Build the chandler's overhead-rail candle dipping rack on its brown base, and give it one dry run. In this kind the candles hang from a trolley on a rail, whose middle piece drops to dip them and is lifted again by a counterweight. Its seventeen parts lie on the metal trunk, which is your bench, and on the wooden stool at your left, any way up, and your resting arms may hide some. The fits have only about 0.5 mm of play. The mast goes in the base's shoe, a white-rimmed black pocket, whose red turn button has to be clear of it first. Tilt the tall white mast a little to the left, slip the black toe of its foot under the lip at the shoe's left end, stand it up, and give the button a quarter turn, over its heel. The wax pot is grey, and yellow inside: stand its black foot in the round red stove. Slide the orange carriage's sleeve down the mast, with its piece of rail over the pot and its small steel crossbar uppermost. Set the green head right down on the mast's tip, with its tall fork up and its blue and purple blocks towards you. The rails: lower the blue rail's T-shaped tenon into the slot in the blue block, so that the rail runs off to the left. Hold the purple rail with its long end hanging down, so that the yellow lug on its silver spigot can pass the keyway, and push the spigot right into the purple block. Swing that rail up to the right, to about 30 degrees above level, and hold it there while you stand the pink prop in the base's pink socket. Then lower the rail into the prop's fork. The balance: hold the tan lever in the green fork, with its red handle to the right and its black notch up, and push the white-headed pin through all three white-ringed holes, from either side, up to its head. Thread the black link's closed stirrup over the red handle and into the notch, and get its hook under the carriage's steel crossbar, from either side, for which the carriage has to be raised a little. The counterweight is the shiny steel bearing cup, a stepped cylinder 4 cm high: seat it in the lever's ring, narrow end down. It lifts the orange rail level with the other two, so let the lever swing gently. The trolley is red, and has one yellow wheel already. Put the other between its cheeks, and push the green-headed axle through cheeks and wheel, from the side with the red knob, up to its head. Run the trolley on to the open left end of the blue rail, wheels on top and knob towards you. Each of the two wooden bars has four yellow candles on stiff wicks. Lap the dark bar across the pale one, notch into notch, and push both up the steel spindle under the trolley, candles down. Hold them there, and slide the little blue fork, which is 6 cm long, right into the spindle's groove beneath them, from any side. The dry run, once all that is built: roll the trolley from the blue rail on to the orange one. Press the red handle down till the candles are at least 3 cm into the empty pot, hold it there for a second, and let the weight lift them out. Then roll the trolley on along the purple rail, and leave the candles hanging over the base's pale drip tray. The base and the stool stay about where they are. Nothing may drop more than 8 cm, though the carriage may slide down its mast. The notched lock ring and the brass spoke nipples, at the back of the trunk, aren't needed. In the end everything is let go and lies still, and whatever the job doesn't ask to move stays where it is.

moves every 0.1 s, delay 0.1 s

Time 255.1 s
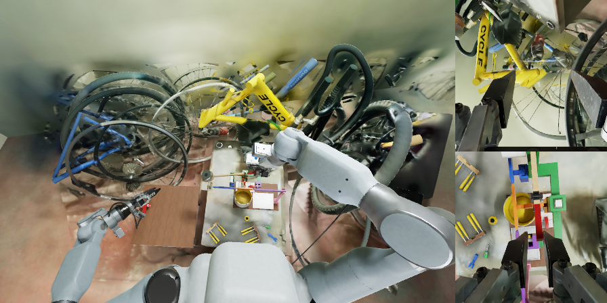C563 R524711331474596506511497599016e589602258 L411743326565534568435571527052e374682193

R498499499e489494495 L482520496485488498494
R498499499e488493495 L482520496486489498495
L482519496486489498493e500486500
L481519495485488499495e499485502
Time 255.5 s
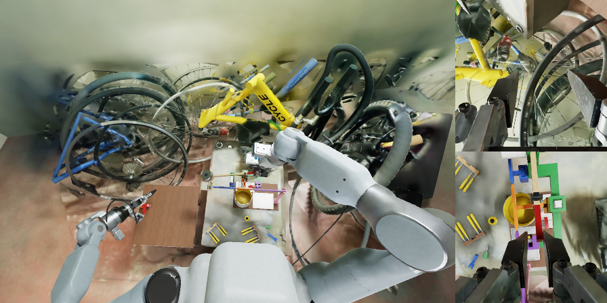C563 R524711331474596506511496599016e586600257 L403752325555547569435576500046e375680191

R498499499 L484519494485489499494
R498499499 L486518495486489498500
L485518496486489498494
L484517495485489498500
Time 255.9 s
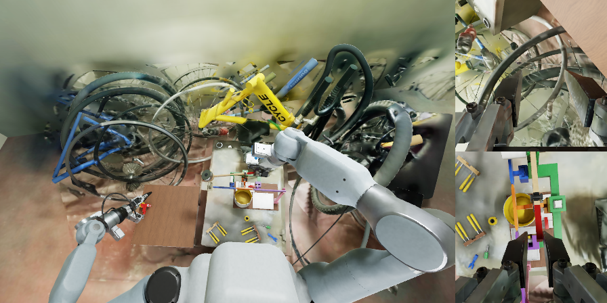C563 R523711331474596506511496599016e586600257 L396760323544561566440575472039e374676192

L484515495485489498494
Re495497498 L483515495485490497500
Re495497498 L484514495485490497494
L483514495485490498495e496506510
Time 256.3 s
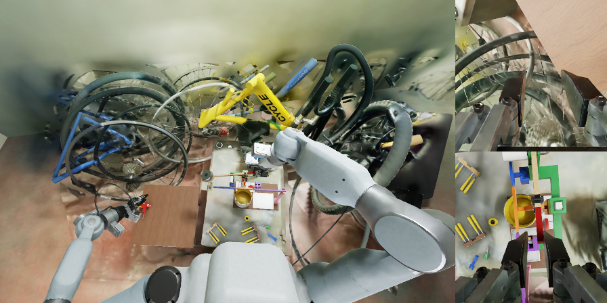C563 R523711330474596506510496599016e585600256 L389767321537574556451567444032e372674197

L484512496485490497493e495510511
L484509499486490496495
L483510498485491496495
L483511496484492496500
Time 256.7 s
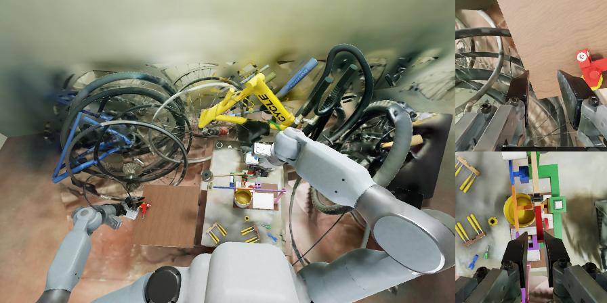C563 R523711330474596506510496599016e585600256 L385771319535582545462556426026e370675202

L483511496484492496500e493509523
L483510496484492495500e494512523
L485508498485492494500
L484508498484493495500
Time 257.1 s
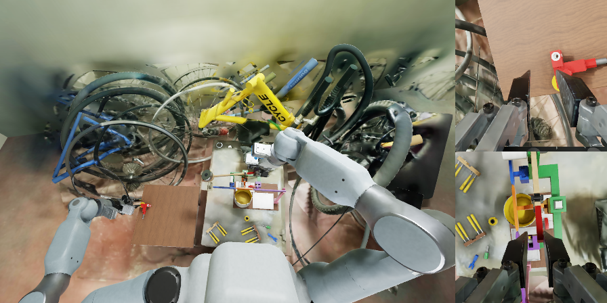C563 R523711330474596506511496599016e585600256 L380776317538588527475538411024e367677212

L488506499490496497500
L488505499492497497500
L489506495489496495500
L489506498490496496500
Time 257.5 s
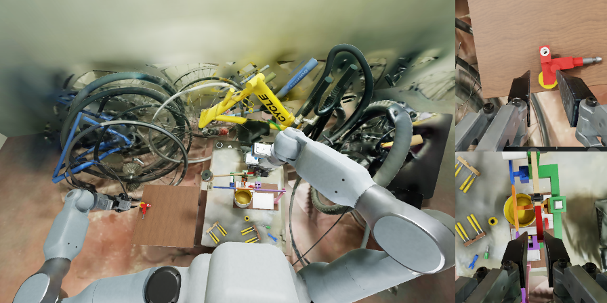C563 R523711330474596506511497599016e585600256 L376778316544589513483523404024e365677224

L489506497491497497500
L490506496491497497500
L491506496491497497500
L491506496491497496500
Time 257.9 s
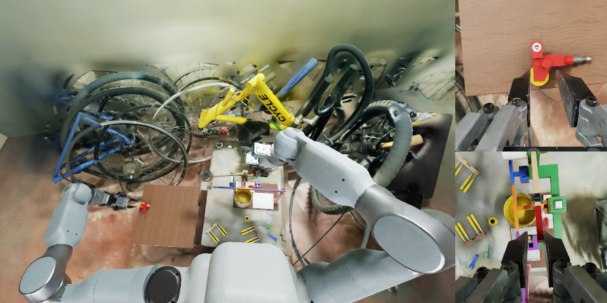C563 R523711330474596506511497599016e585600256 L374779315548588505487513402024e365677232

L493504497495498498500
L494503498
L497501498
L498501498
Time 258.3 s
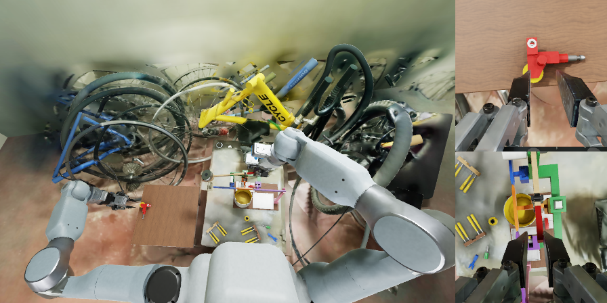C563 R523711330474596506511497599016e585600256 L373780314550586501488507401024e365677237

L498501498
L498501498
L498501498
L498501498
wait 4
L503506501500498501500
L507513502501497502500
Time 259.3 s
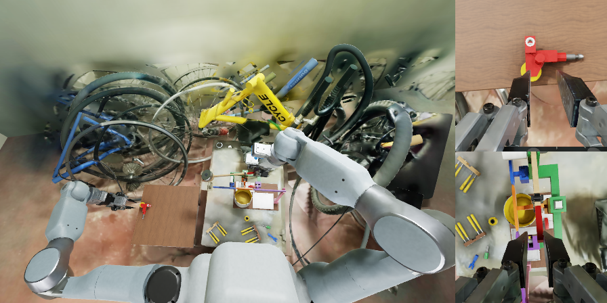C563 R523711330474596506511497599016e585600256 L372781314550587501490507401024e365677237

L511515500
L511513500
L508511500
L507508501
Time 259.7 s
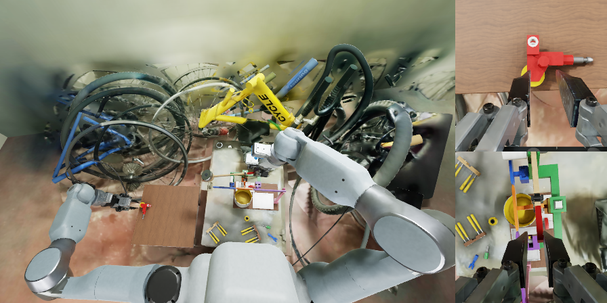C563 R523711330474596506511497599016e585600256 L375786315549587503492508401024e365677237

L506507500
L506507501
L506507500
L506507500
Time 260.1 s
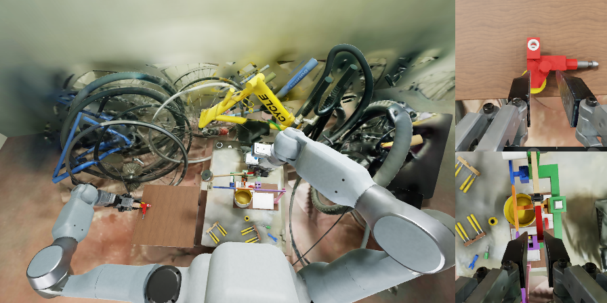C563 R523711330474596506511497599016e585600256 L376789315549587503492508401024e365678238

L505506500
L504503501
L503500501
L502500501501500500476
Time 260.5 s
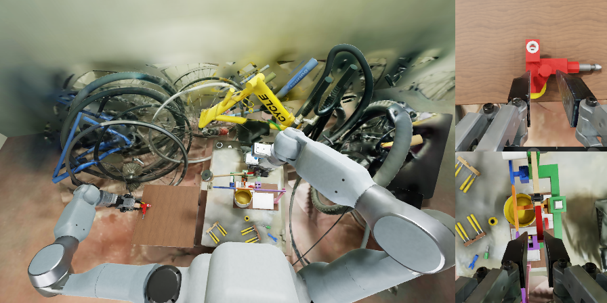C563 R523711330474596506511497599016e585600256 L377791315549587503492508401024e365678239

L502500501501500500476
L501499500500500500487
L501499500500500500491
L501499500500500500491
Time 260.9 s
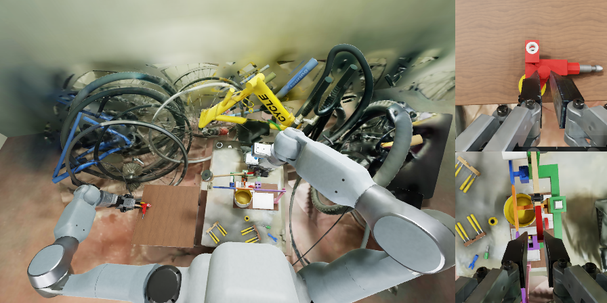C563 R523711330474596506511497599016e585600256 L378791315548587504492508401011e365678239

L501499501500500500491
L502499501
hold
hold
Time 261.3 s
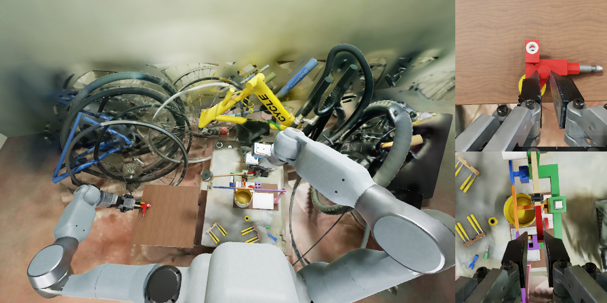C563 R523711330474596506511497599016e585600256 L378791315548588504492508401011e365678239

hold
hold
hold
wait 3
R503494501 L501486500
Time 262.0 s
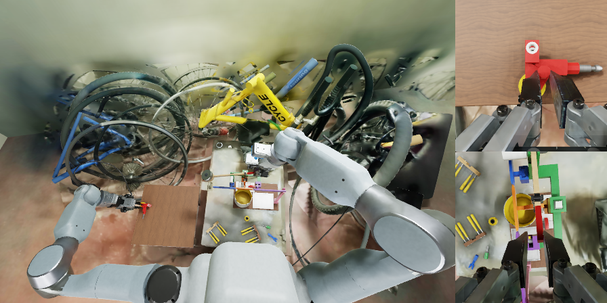C563 R523711330474596506511497599016e585599256 L378791315548587504492508401011e365678238

R506488502 L501472499
R507487503 L515474500500501498491
R507490502501500501500 L530482498500503496491
R506492500 L534487496499504496491
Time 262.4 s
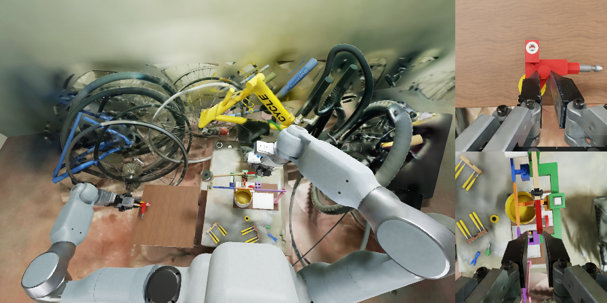C563 R525707330473596506510497599016e586599254 L383782314550586501491507401011e365677233

R507498496499500502500 L533490495499503496491
R508504491498500503500 L535493494499504496491
R510508487497500504500 L537495493498504496491
R506505491 L524496496499502497491
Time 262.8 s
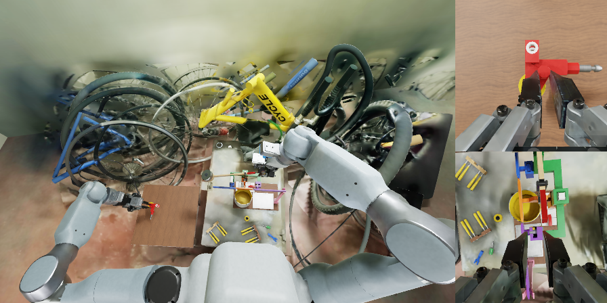C563 R528708327469595503510500600016e590600252 L397779311555584497487506401011e365677232

R505509491499500502500 L524497496499503497491
R506515487499499502500e509503496 L531497496499503497491
R508519483498499503500 L538497495499503497491
R506512489 L526498496499502497491
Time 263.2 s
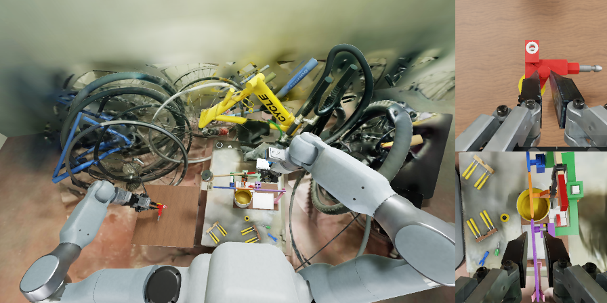C563 R530712323467594502509502600016e594602251 L406778310557582495484505401011e365677232

R504516488499500501507 L525498495499503497491
R503524484499500501507 L531499493498503498491
R505530478498500502505 L539499492498503497491
R503519485 L525500494499502498491
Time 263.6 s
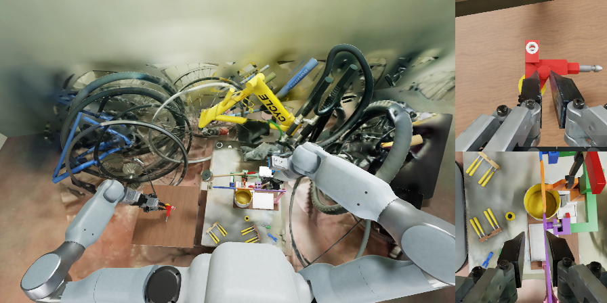C563 R532720318464593501509503600022e598603250 L418777308560580492481504402011e365677234

R502520486499499500506 L523500493499502498491
R501527486500499500506 L531500493498502498491
R502534480499499501500e514513510 L538500492498502497491
R501522486e512510507 L525500494
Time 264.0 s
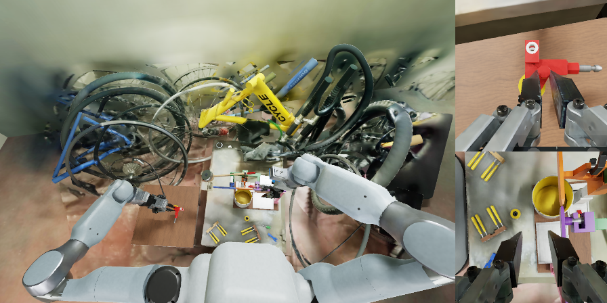C563 R533729312464593500508503600027e601606252 L429777307561578489479503402011e365677236

R500521486498499501506 L524500492499501499491
R500527487499498501506 L531500493498501499491
R501533482498498501500 L538500490498503498491
R500521487 L524501493
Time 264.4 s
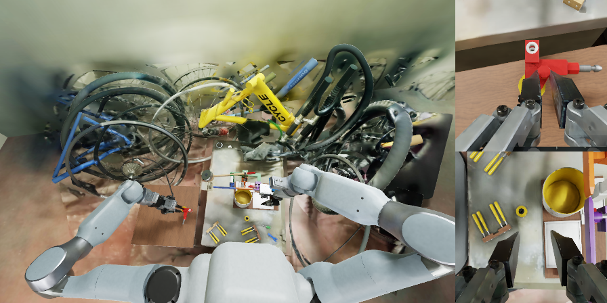C563 R533741306462593498505504600033e605611256 L443776304563577487477502403011e365678239

R500521489498499503507e512514511 L524501492
R500527490499499504507e516521514 L531501493499500499491
R500533485498500505505 L539500489498502498491
R499520489498499503500 L524501492
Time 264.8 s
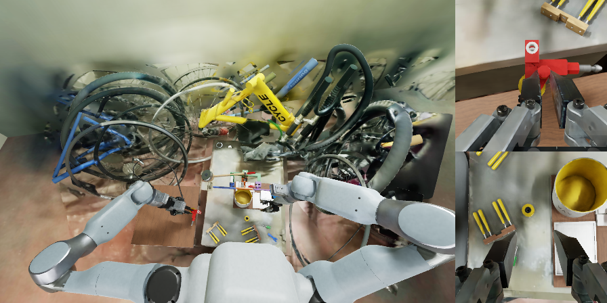C563 R533750303459591497504505600038e609616261 L452776303564576486477501403011e365678242

R500520491498501504506 L523501492
R498525494501502506506 L530501492
R499531490500503507500 L539499489499502499491e505494524
R499519491499502504500 L524500492e504493518
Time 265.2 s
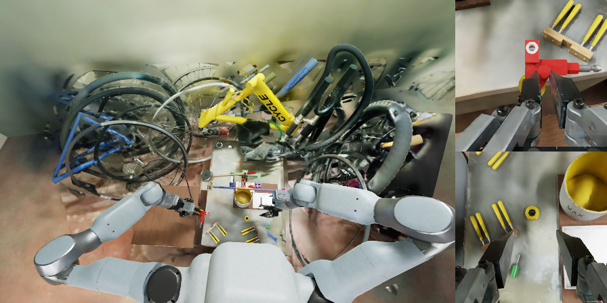C563 R533760299451587498505505600044e614624266 L466776300564575484476500403011e366678248

R499517494500503504500 L521500494499502499491
R497521497502504506500 L530500494
R498526492501505507500e521532504 L537500490
R499517493500503504500e515522501 L523500491
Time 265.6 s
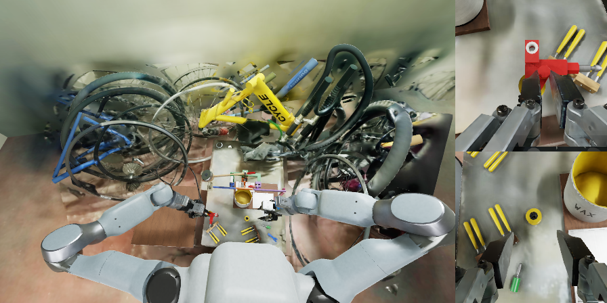C563 R532767298445584502509504600044e619631268 L475776298565575484475500403011e368677256

R498515495501504504500 L523500491499501499491
R496517499503505506500 L531501493499501498491
R497520495502505506500 L535500490499502498491
R499515496501504504500 L522501493
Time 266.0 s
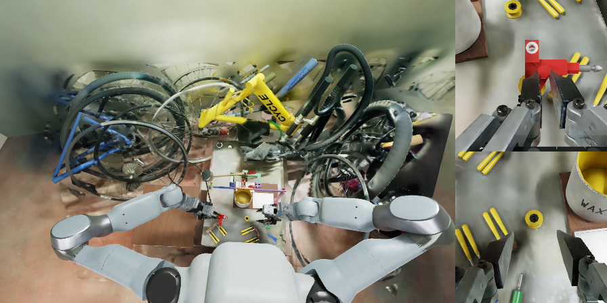C563 R530774297438578508515501599044e625641269 L488776296566573482474500403011e371677265

R500512498501503503500 L518500493e508496518
R500511500502503503500 L518500495499501499491e510496519
R500510500501503502500 L517500494
R500508500500502502500 L513501497
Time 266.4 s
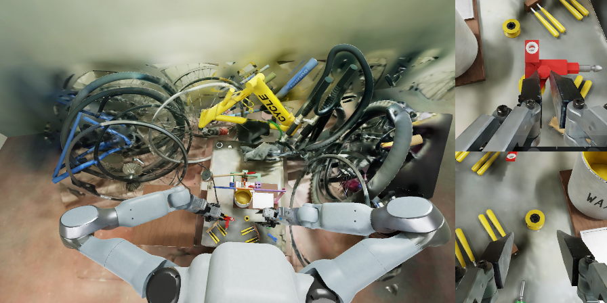C563 R530778296436576512519500598044e627647269 L494776294566573481473500404011e374676271

R500506501501502502500 L511501496
R501506502 L510500497
R500505500501501501500 L509500497
R500505501 L508500497
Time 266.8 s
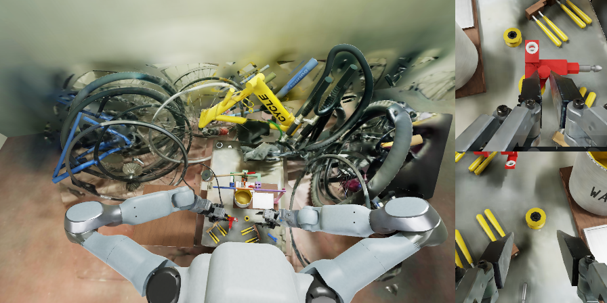C563 R529780296434574514521500598044e628650270 L498776293566573481473500404011e376677275

R500505501501502501500 L508500497499500499491
R500504502 L508500497e506496510
R500503501 L505501498e505495509
hold
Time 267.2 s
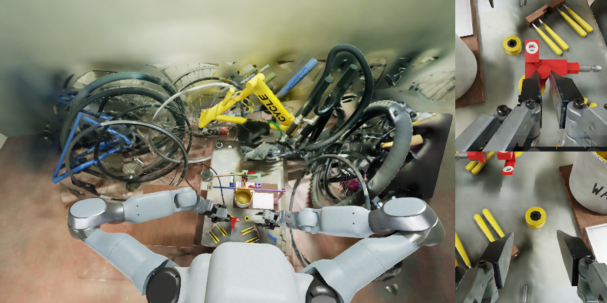C563 R529782295433573516522500597044e629652270 L501776292567572481473499404011e378676278

R501501502
hold
R501500502
R501500502
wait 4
R494509503
R487516504
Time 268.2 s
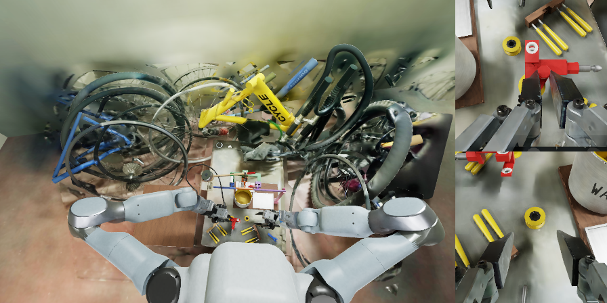C563 R529782296434573516523499597044e628653271 L501776292567572480473499404011e378676279

R490512501
R491510500
R491511502
R490511501
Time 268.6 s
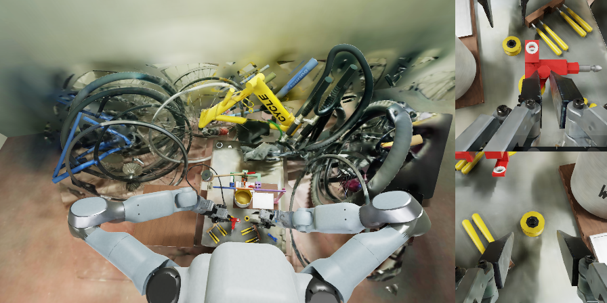C563 R524788297434573516523499597044e625658277 L501776292567572480473499404011e378676279

R494508501
R495506500
R495506501
R494506501
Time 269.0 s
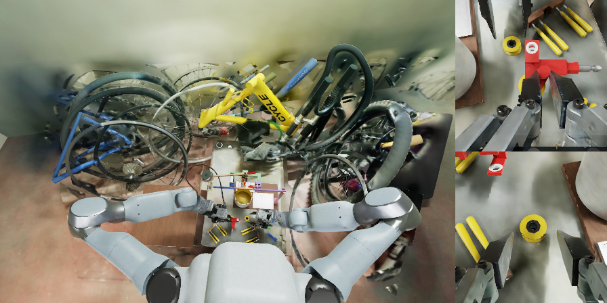C563 R522790298434573516523499597044e623661281 L501776292567572480473499404011e378676279

R494506501
R494505501
R495505500
R498503500e501506500
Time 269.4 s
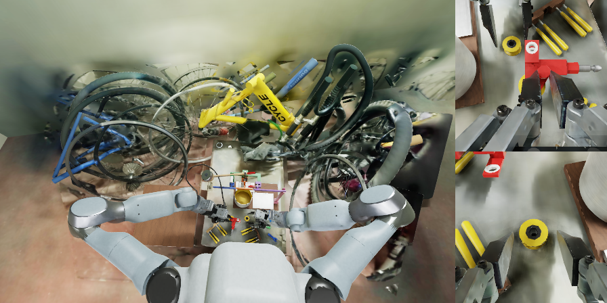C563 R520792298434573516523499597044e622663283 L501776292567572480473499404011e378676279

hold
R500500500500500501460
R500500499500500501460
R500501500500500500467
